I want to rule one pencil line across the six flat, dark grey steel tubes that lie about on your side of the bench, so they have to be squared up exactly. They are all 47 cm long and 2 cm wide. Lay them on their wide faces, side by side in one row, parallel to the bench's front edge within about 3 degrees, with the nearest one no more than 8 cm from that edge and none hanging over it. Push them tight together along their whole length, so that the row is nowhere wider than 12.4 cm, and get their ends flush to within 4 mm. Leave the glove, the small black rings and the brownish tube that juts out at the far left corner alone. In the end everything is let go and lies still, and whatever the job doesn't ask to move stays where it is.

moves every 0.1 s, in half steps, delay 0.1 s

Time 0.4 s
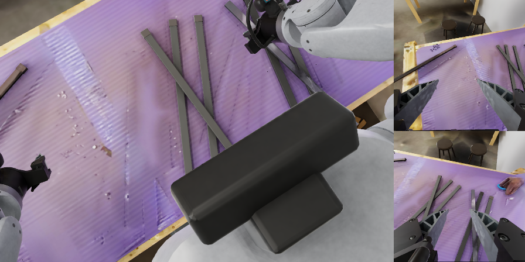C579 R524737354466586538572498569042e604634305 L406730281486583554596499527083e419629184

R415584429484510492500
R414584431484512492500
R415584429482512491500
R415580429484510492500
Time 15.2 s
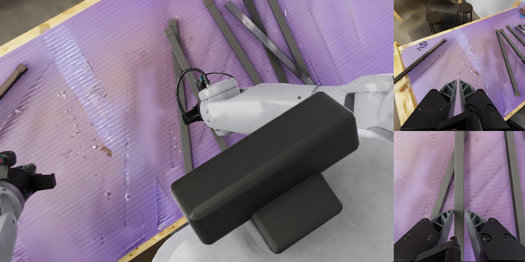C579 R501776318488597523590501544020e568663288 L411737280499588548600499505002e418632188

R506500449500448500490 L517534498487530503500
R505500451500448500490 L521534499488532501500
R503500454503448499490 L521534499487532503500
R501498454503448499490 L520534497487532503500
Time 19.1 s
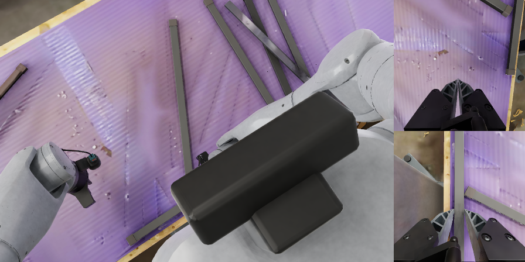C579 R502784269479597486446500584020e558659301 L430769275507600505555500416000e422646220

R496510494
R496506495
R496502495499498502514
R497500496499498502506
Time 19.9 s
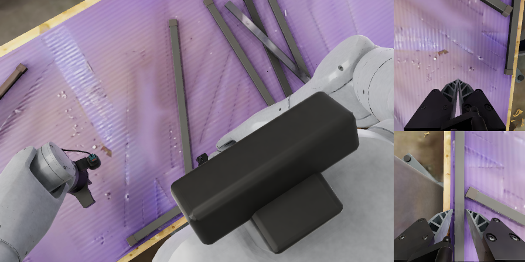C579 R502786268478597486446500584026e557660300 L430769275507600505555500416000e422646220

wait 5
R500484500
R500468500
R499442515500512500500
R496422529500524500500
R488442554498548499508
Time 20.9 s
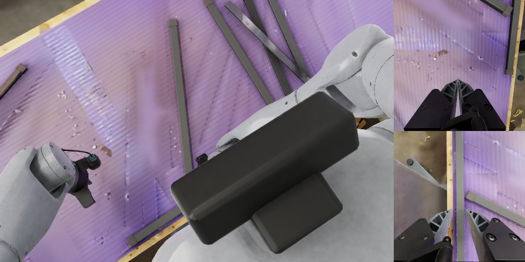C579 R501778268478596486450501586026e561658302 L430769275507600505555500416000e422646220

R484474570498566499508
R489496573496572498505
R491502565495572497500
R489504569496572498500
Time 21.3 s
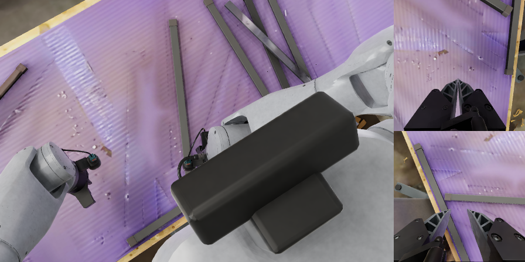C579 R497772281474596495492503600033e569657302 L430769275507600505555500416000e422646220

R487504565497572501500
R484504562496572503500
R482504561495572502500
R481502562495572502500
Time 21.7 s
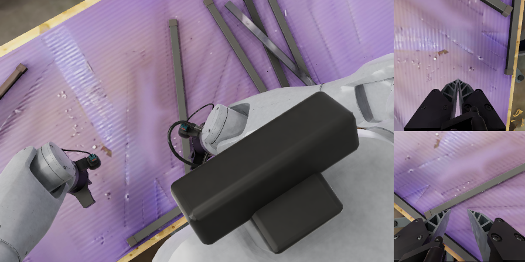C579 R494773296474596507542505591033e571660294 L430769275507600505555500416000e422646220

R480502561496572503500
R480502561498572504500
R481502560497572505500
R480502557497570505500
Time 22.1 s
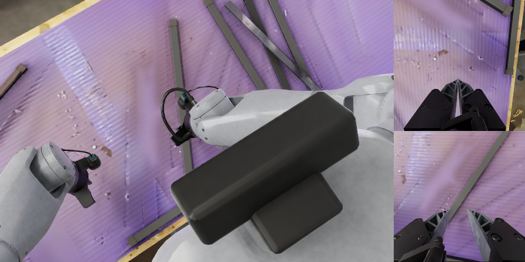C579 R490773310478596519581507558033e566664287 L430769275507600505555500416000e422646220

R480502557496566503500
R480502544496554503500
R480498539500542504500
R488498523499526502500
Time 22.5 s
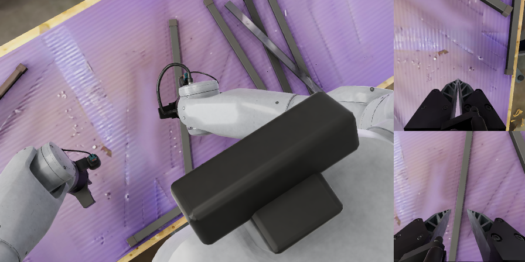C579 R488773320485596525597509522033e558665283 L430769275507600505555500416000e422646220

R493498514499514502500
R495498509499508502500
R498500504
hold
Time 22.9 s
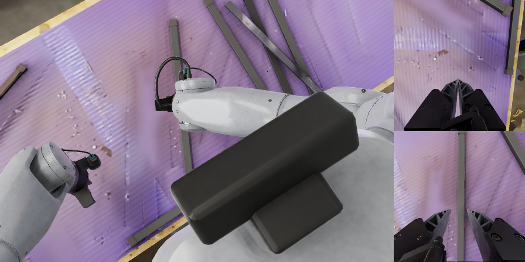C579 R486773323487596526599511510033e554666283 L430769275507600505555500416000e422646220

hold
R500498504
R500498504
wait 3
R501508503
R501518503
R500528500
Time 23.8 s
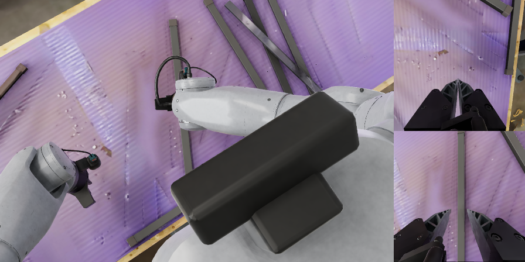C579 R486774323487596526599511509033e553666283 L430769275507600505555500416000e422646220

R498534499
R496536498
R496534498
R496528498
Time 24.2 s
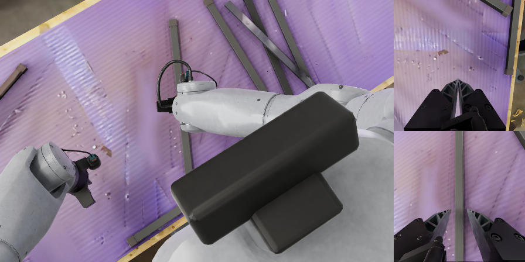C579 R487781323487596526599511509033e547665284 L430769275507600505555500416000e422646220

R496524498
R496514498
R496508498
R496504498500498500467
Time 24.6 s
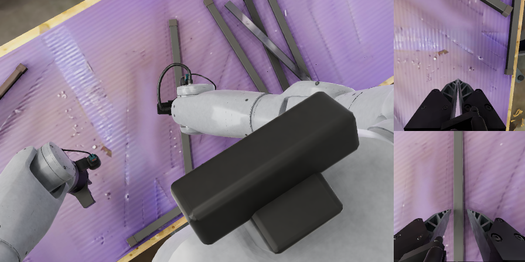C579 R487785323487596526599511508033e541664285 L430769275507600505555500416000e422646220

R498502499501498498467
R498500499501498498480
R498500499500498500481
R498500499502498501481
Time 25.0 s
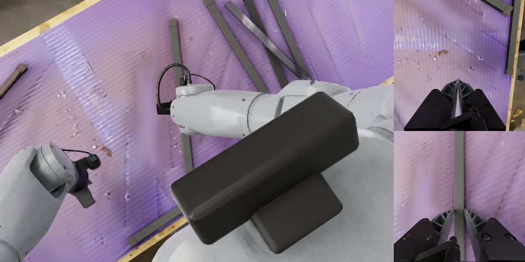C579 R486786323488596526599510509020e539663285 L430769275507600505555500416000e422646220

R498494499
R501486498
R504476497
R505468496
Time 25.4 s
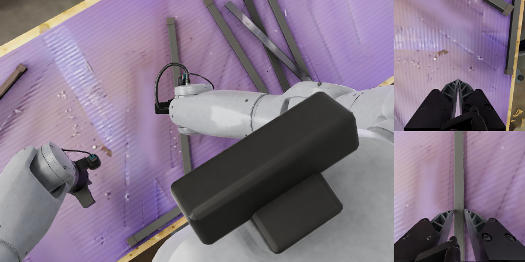C579 R485783323487595527599511510020e542664284 L430769275507600505555500416000e422646220

R498460495
R496456494
R498474495
R502494496
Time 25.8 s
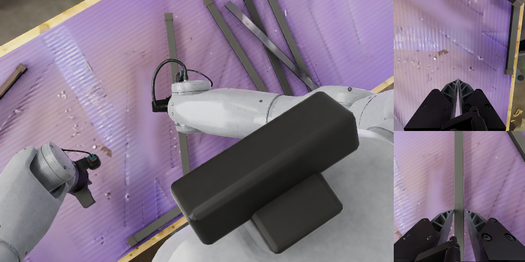C579 R484775323487595527599511510020e550665283 L430769275507600505555500416000e422646220

R506504496
R505502498
R504502497
R504502497
R504502497
R504502497
R504502497
hold
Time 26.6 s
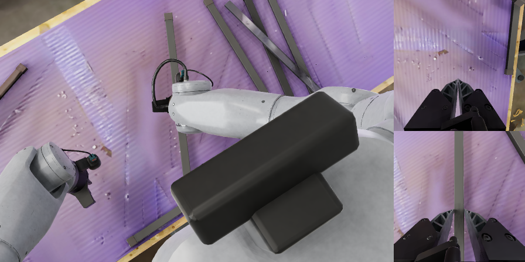C579 R484775322487595527599511510020e551665283 L430769275507600505555500416000e422646220

hold
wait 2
R503500495498490499490
R505500487498482499490
R509500478501466498490
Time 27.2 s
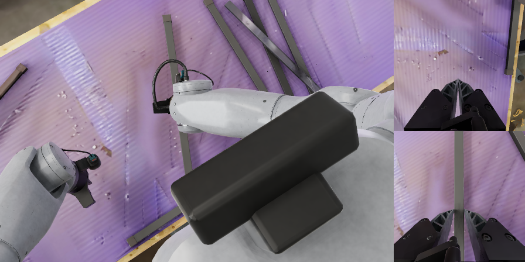C579 R485775321486596525598511514020e553665283 L430769275507600505555500416000e422646220

R512500468501454498490
R516500465502450496490
R517500466504448497490
R517500464504448497490
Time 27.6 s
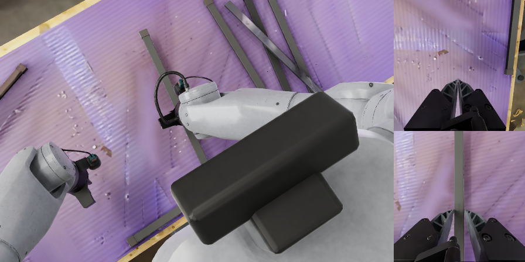C579 R486775315480596520589510544020e559665286 L430769275507600505555500416000e422646220

R518502464504448497490
R515500467504448497490
R515498467504448497490
R516498465503448499490
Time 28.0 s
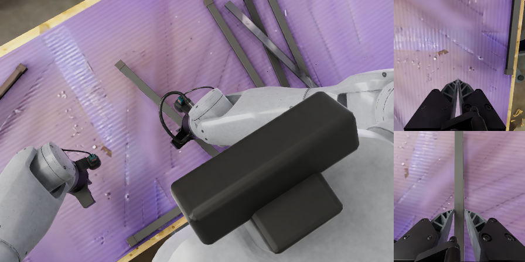C579 R489775306475596513567508574020e565663290 L430769275507600505555500416000e422646220

R516498465503448499490
R517500466504448497490
R514500464505448498490
R515500463504448500490
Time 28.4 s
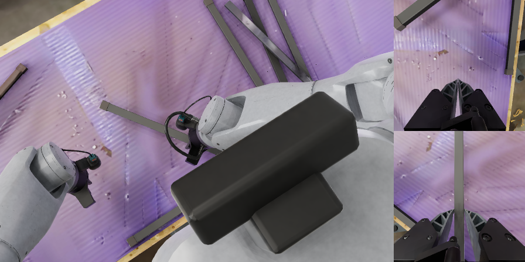C579 R492775297472596505536506593020e568660296 L430769275507600505555500416000e422646220

R515502463504448500490
R516504465504448500490
R512506463504448500490
R511508465504448500490
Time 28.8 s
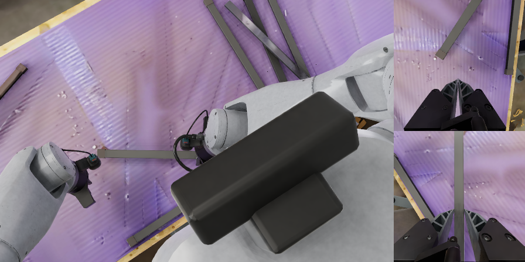C579 R496776288472596496499504600020e568658301 L430769275507600505555500416000e422646220

R509510464504448500490
R506510462504450502490
R505510464503452504490
R503510472501460503490
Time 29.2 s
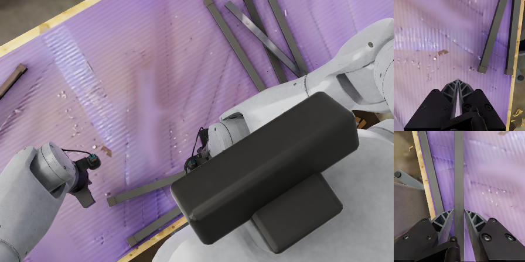C579 R499778280475596489464502593020e564657304 L430769275507600505555500416000e422646220

R502508479502468501490
R497504489502480501490
R495502493502490501490
R494500499
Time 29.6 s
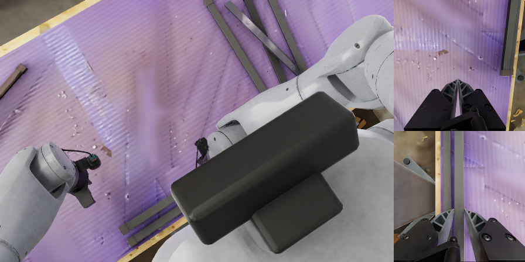C579 R501780277477596485448501585020e560657305 L430769275507600505555500416000e422646220

R495500497
R496500500
R496500500
hold
R496498498
R496498498
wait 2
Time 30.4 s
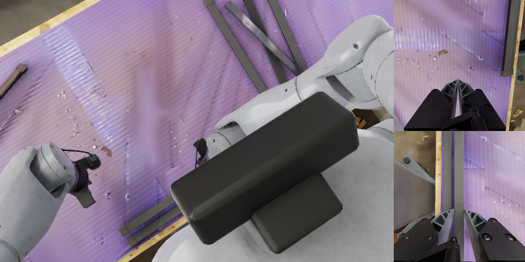C579 R500780276477596485447500585020e560657305 L430769275507600505555500416000e422646220

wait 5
R500506500
R500512500
R501520498
R503524495
R504522493
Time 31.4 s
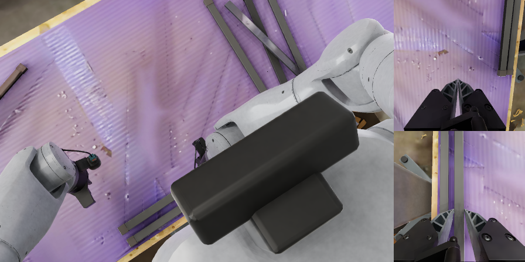C579 R499782277477596486447499585020e558658304 L430769275507600505555500416000e422646220

R502516492
R502512492
R504508493
R505504496498498499514
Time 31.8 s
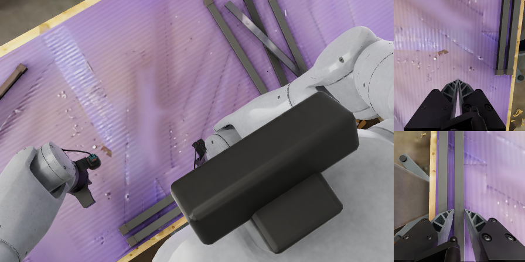C579 R499785277477596486447499585020e556659302 L430769275507600505555500416000e422646220

R505502496498498499506
hold
hold
hold
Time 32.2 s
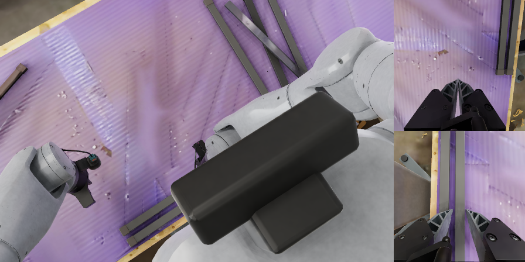C579 R500785276477596485446500584026e556659301 L430769275507600505555500416000e422646220

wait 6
R500486500
R500472500
R506444514500508500500
R511422526502516501500
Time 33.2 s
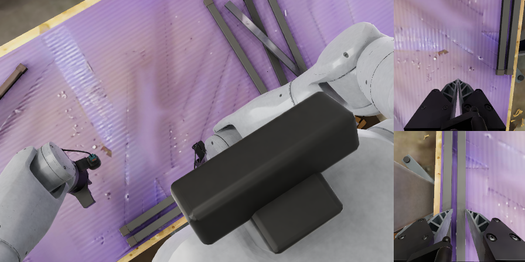C579 R500781275477596485446501584026e559658304 L430769275507600505555500416000e422646220

R529444567502538501514
R545474597500558500514
R560498612500568496509
R561504605499570497500
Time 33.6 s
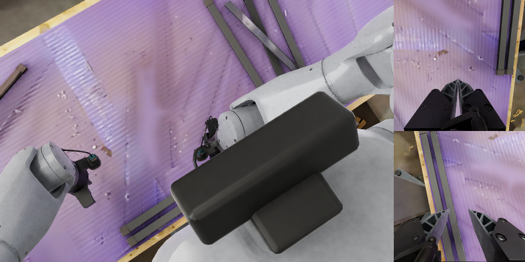C579 R504772289473596492473500596039e572653309 L430769275507600505555500416000e422646220

R559506604501568498500
R562508606502568496500
R559506604499568497500
R557506604499568497500
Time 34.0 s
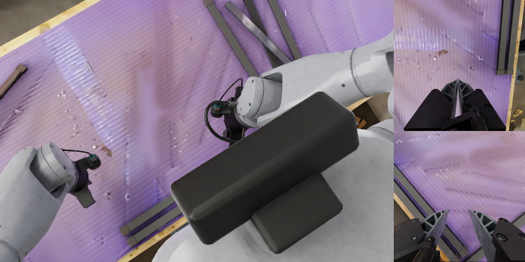C579 R513773310473596505522501598040e581651306 L430769275507600505555500416000e422646220

R558506606501568498500
R556504605501568498500
R556504601499564497500
R550504595499562497500
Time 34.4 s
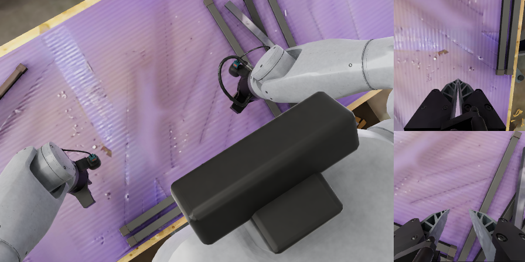C579 R522773329478596516560501580040e584651304 L430769275507600505555500416000e422646220

R537504577500552500500
R526504558500540500500
R518504534500524500500
R509500518500514500500
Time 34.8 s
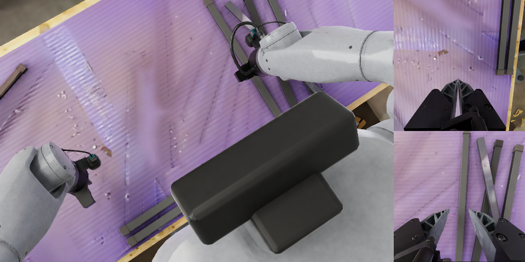C579 R531774345486597522585500553040e583652303 L430769275507600505555500416000e422646220

R501500507500506500500
hold
hold
hold
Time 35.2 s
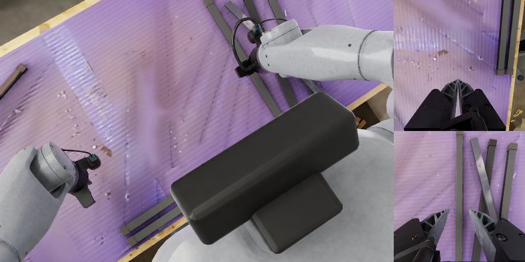C579 R532774348488597523588500548040e581653303 L430769275507600505555500416000e422646220

hold
R500512500
R500524500
R498538499
R496546498
R496542498
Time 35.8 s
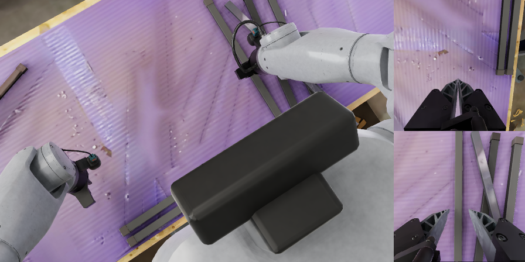C579 R532780348487597523588500548040e577655302 L430769275507600505555500416000e422646220

R495534497
R496522500
R496514498
R497506501500500500461
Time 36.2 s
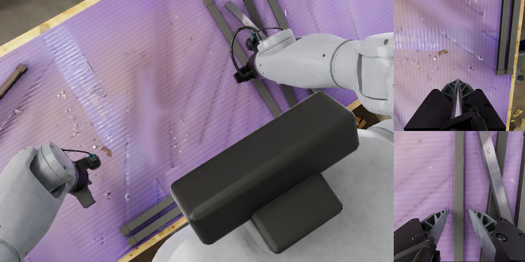C579 R532786348488597523588500548040e569658302 L430769275507600505555500416000e422646220

R498502499500500500461
R500500500500500500474
R500500500500500500482
R500500500500500500481
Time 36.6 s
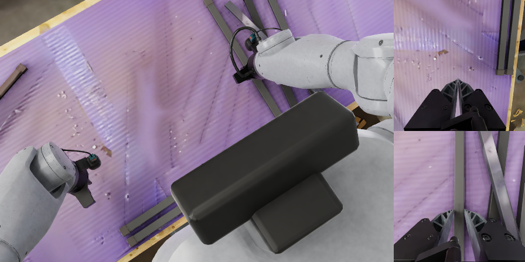C579 R532786348488597523588500548020e569658302 L430769275507600505555500416000e422646220

R500500500500500500481
R500484500
R498468499
R501450498
R503440495
R502462496
